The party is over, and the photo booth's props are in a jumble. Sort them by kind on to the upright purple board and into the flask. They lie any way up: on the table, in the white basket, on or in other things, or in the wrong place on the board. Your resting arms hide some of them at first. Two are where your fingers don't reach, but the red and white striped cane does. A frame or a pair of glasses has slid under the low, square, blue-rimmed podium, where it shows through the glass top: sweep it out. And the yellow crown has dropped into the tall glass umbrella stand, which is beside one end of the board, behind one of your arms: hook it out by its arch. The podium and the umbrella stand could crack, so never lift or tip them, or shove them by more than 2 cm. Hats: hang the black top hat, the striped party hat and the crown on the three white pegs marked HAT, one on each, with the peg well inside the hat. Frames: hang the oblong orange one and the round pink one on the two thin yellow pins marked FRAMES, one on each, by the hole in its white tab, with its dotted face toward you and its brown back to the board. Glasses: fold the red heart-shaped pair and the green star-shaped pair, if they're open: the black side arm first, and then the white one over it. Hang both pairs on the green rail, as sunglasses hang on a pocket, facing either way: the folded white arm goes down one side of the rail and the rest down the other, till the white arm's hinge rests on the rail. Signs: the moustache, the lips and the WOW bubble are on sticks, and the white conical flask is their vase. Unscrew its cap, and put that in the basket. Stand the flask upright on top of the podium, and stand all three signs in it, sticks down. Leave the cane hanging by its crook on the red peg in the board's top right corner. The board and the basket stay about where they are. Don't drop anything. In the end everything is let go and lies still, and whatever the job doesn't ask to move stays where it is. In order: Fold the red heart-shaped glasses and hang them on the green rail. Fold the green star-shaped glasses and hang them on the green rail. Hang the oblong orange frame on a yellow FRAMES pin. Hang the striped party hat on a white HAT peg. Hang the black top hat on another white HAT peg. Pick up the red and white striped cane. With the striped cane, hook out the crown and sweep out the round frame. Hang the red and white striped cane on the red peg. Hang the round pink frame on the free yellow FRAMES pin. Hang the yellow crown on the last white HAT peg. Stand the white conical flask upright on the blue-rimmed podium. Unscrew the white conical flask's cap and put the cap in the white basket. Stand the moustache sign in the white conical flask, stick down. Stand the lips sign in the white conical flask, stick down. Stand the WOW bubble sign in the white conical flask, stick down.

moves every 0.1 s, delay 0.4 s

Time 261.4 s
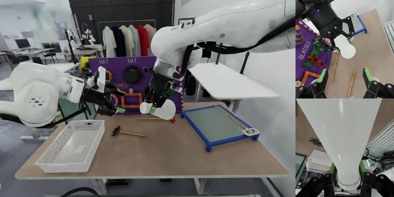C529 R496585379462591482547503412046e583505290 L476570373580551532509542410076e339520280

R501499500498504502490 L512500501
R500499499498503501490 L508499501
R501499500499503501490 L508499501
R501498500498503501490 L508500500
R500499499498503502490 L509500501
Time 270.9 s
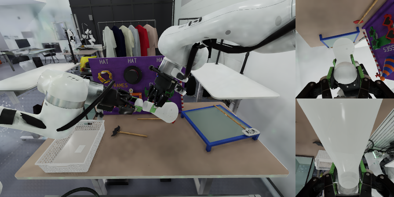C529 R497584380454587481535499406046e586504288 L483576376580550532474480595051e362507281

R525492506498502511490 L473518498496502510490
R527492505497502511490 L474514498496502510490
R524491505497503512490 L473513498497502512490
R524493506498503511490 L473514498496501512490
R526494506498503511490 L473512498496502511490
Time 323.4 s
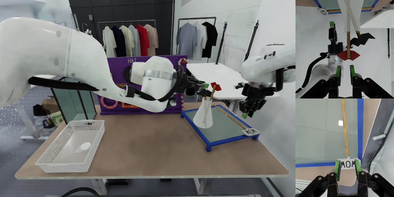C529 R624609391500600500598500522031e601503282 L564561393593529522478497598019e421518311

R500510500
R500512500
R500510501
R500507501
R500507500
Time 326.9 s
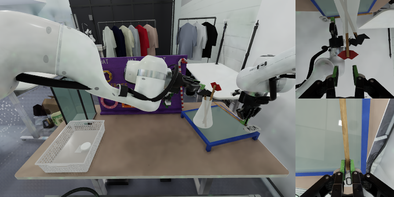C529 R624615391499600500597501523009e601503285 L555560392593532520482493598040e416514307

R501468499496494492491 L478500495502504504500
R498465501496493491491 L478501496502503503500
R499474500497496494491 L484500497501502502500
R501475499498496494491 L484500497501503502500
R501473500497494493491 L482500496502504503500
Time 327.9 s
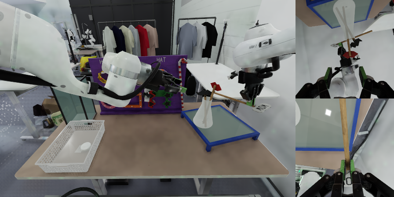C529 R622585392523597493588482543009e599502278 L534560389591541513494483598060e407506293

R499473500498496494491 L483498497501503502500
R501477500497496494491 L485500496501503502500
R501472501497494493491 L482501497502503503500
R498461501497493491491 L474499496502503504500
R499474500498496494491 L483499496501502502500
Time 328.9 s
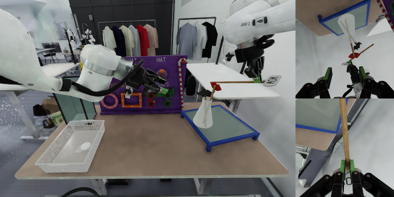C529 R622558391545589492573469561009e596502278 L517560386588547508504477597060e402503281

R495473503496494492491 L481501498502503503500
R489462503496492490491 L473499496503503504500
R493476501498496494491 L484498497502502503500
R495480502498496494491 L486500496501502502500
R492475504497494492491 L482501497501503503500
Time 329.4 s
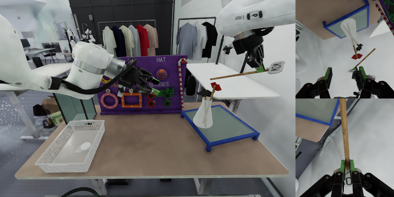C529 R619542392557582493560463571009e594502280 L506560385586551505510473596060e400502277

R484463503497492490491 L473500497502504504500
R490478501498496494491 L483498497501503503500
R494480502498496494491 L486499497501502502500
R491475504496494492491 L481501497502503503500
R482464503496492490491 L473500496503504504500
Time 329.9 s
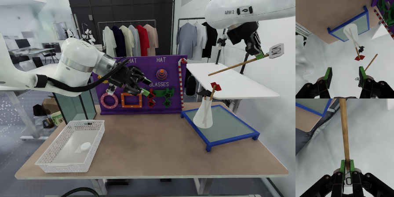C529 R613528393569573497546460579009e592503283 L496559383583556503516470594060e398502272

R489478501498496494491 L483499497501502502500
R494480503498496494491 L486500497501502502500
R492474504497494492491 L482501497502503503500
R483464503497492490491 L473498496502504504500
R489478500498496494491 L483498497501502502500
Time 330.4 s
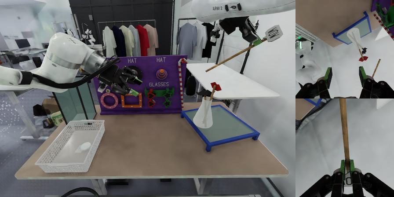C529 R607515394577564501533459585009e589504286 L486559382581559502522468592060e397502268

R492480502498495494491 L484500497501502502500
R489474505496493491491 L480501496502503503500
R483468504497492490491 L473499496502504504500
R481473502496492489491 L470498495503504505500
R482476505495489487491 L468500495504505505500
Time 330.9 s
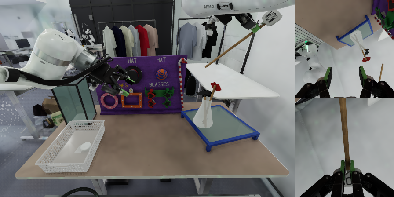C529 R603504395584554507518461590009e586504288 L478559381578562500527466590060e395502265

R486485503498493491491 L477500496502503503500
R487493501498493491491 L476499496501503503500
R486496504496490488491 L472501496503505505500
R486498503497492490491 L475499497502503504500
R487503500497493491491 L475498496502503503500
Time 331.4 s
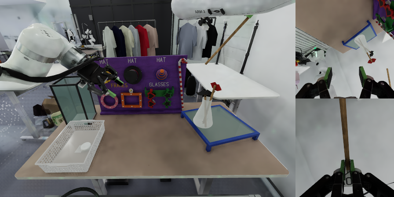C529 R592491397590539519495466594009e584505288 L463558378574568498536463586060e394502262

R486504504496491489491 L474500495503505504500
R487506503498492491491 L475499497502503503500
R487506499498493491491 L475498496502503504500
R485503504496490489491 L473500496503504505500
R486505503498492491491 L476499497501503504500
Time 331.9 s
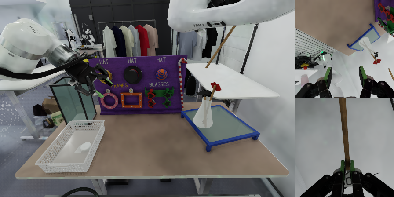C529 R585492399592524531475476594009e585503282 L451558377569573497544461581060e393502259

R489505500498493492491 L477498496501503503500
R490501503497493492491 L481501497502504504500
R486506504498492491491 L475499498502503503500
R493504501499496495491 L485498498
R495500501499496496491 L490500498501501502500
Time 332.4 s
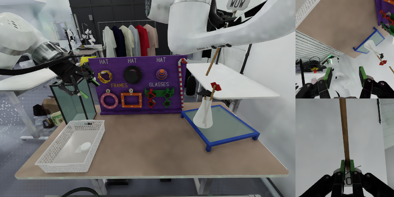C529 R578495399590512542460486591009e587502276 L439557375564577496551461577060e392503257

R494500502499496495491 L489501498501502502500
R493502502499496495491 L486500498501501502500
R495502501499497496491 L488500498501501502500
R496499501499497497491 L492499499
R495500500500497497491 L493499498500501501500
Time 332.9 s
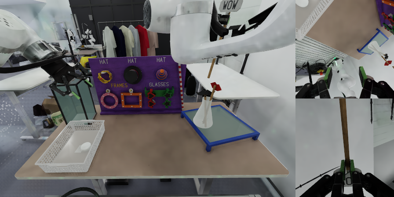C529 R573497401586504550450494586009e588502273 L431557374561579496555460573060e391503257

R495501500500497497491 L491500499500501501500
R495501501500497497491 L490500499500501502500
R498500501 L494500500
L497500499
R499498500
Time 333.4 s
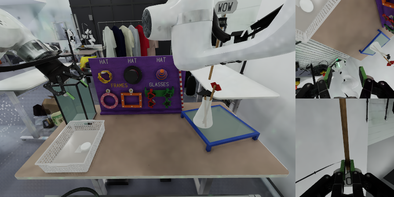C529 R570498401584501554446499584009e589502271 L427557373560580497557460572060e391503256

R499498500
hold
hold
hold
hold
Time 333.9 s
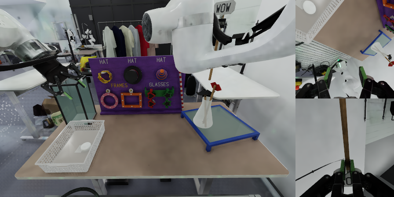C529 R570498401583499556444500583009e589502271 L426557373559581496558461571060e391503256

hold
R500509500499499499491
R499518499
R500526499
R500526498
R501526499
R500526499
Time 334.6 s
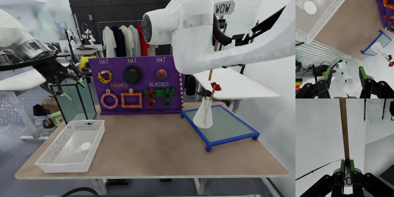C529 R569502401583499556444501583009e589502270 L425557373559581496558461571060e391503256

R500526500
R499526500
R500527499
R500527499
R500527499
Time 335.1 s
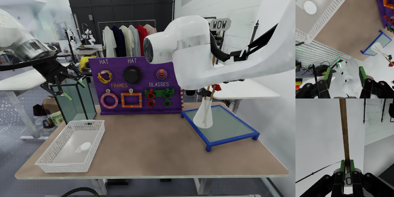C529 R569515401582499557443501582009e589502271 L425557373559581496558461571060e391503256

R500527500
R500531499
R500534499
R500535498
R500533499
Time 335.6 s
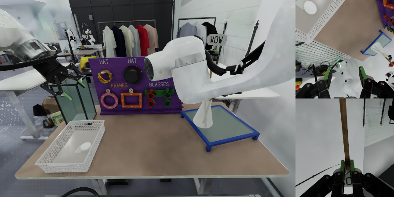C529 R569529401582499557443501582009e588502273 L425557373559581496558461571060e391503256

R500531499
R500530499
R500529498
R500526498
R500518498
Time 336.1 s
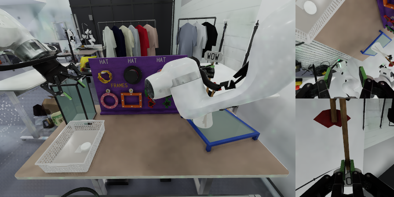C529 R569546401582499557443501582009e585503278 L425557373559581496558461571060e391503256

R501514499
R501513499
R500514499
R500511499
R500506499
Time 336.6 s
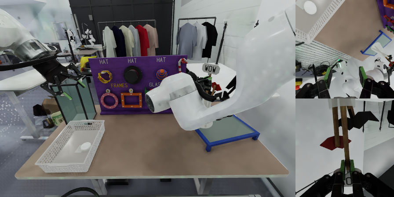C529 R569557401582499557443501582009e583504282 L425557373559581496558461571060e391503256

R500506499
R500508499
R500509499
R500508499
R500504499
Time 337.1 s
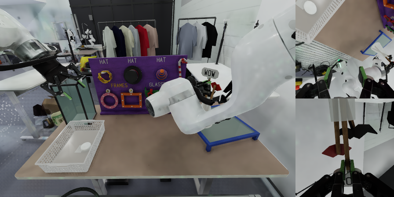C529 R569562401582499557443501582009e582504284 L425557373559581496558461571060e391503256

hold
hold
hold
hold
R501500499500500500514
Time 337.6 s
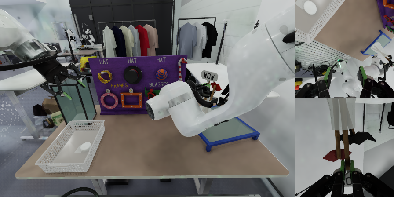C529 R569565401582499557443501582009e581505286 L425557373559581496558461571060e391503256

R500500499500500500510
R500500499500500500510
hold
hold
hold
hold
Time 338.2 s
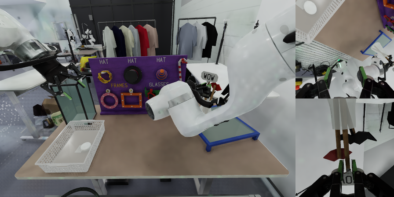C529 R569565401582499557443501582019e581505286 L425557373559581496558461571060e391503256

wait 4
R491498494
R482497488
R475493480500500500540
R476492478500500500540
R479490477500500500538
R483490477500501500529
R486490480500501500520
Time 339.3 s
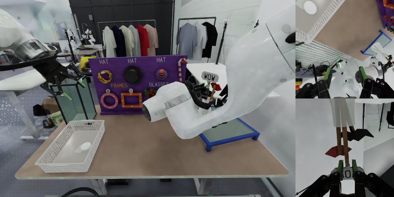C529 R563564396582499557443501582021e581504284 L425557373559581496558461571060e391503256

R492495490500501500511
R494496493
R494496492
R491495490
R492496491
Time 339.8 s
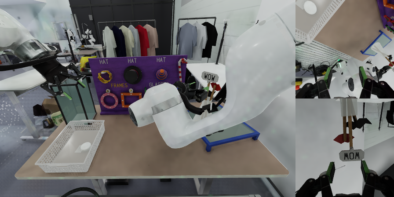C529 R555559386582499557443500582059e580504281 L425557373559581496558461571060e391503256

R495497494
R496498494
R496497494
R495497494
R496497495
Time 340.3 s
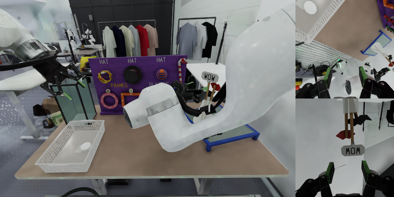C529 R552557382582499557443500582059e579504280 L425557373559581496558461571060e391503256

R497499497
hold
hold
hold
hold
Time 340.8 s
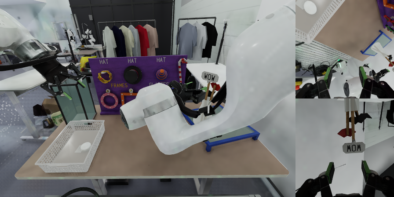C529 R550556380582499557443500582059e579504279 L425557373559581496558461571060e391503256

hold
hold
hold
hold
hold
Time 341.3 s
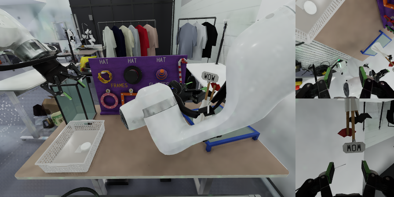C529 R550556380582499557443500582059e579504279 L425557373559581496558461571060e391503256

hold
hold
hold
hold
hold
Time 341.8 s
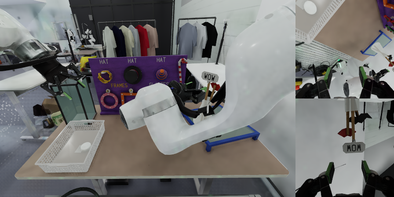C529 R550556380582499557443500582059e579504280 L425557373559581496558461571060e391503256

done
